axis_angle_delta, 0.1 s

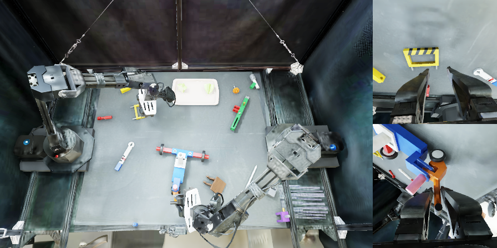R -213 18 78, 48 51 -72, -81 -5 -58, 11. L 162 167 59, -5 25 -97, -97 -23 0, 30. Camera -319 -5 974, 41 -2 -91, -2 -100 2

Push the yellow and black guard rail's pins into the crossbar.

right position: 0.0 0.0 0.0; gripper: 0.0
left position: 0.0 0.1 -0.1; rotation: -0.13 0.41 0.90 0.3; gripper: 3.0
